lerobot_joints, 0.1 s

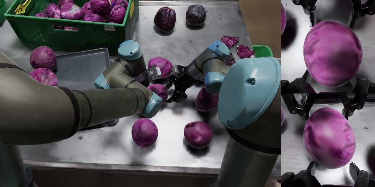R joints 87 -63 110 -130 -57 78, 541 -50 35, -8 55 -83, 99 14 0, 69. L joints 53 -68 114 -144 -96 -142, 516 47 45, 4 -17 -98, -96 -27 0, 75. Camera -6 15 859, 55 6 -83, 6 -100 -3
{"right_j1.pos": 87.3, "right_j2.pos": -63.0, "right_j3.pos": 109.8, "right_j4.pos": -129.9, "right_j5.pos": -57.2, "right_j6.pos": 77.6, "right_grip.pos": 79, "left_j1.pos": 52.9, "left_j2.pos": -67.9, "left_j3.pos": 113.5, "left_j4.pos": -144.0, "left_j5.pos": -96.2, "left_j6.pos": -142.4, "left_grip.pos": 85}

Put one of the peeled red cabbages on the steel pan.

{"right_j1.pos": 88.0, "right_j2.pos": -62.9, "right_j3.pos": 110.1, "right_j4.pos": -130.6, "right_j5.pos": -57.1, "right_j6.pos": 78.5, "right_grip.pos": 79, "left_j1.pos": 52.5, "left_j2.pos": -67.4, "left_j3.pos": 112.7, "left_j4.pos": -143.9, "left_j5.pos": -96.1, "left_j6.pos": -142.9, "left_grip.pos": 85}
